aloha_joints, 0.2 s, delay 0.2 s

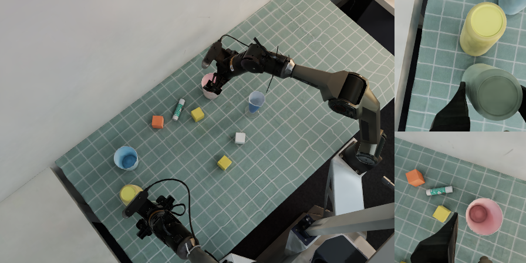R joints 22 119 -105 2 50 -1, 497 -91 142, 44 20 -88, 37 -93 -3, 100. L joints 8 80 -41 2 32 -5, 294 340 87, 36 6 -93, 17 -98 0, 63. Camera 150 282 1161, 22 -19 -96, -65 -76 0
[0.144, 1.403, -0.719, 0.037, 0.558, -0.090, 0.63, 0.376, 2.080, -1.834, 0.041, 0.864, -0.023, 0.99]

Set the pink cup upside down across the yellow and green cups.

[0.144, 1.403, -0.719, 0.038, 0.555, -0.088, 0.22, 0.379, 2.094, -1.794, 0.018, 0.818, -0.026, 1.00]
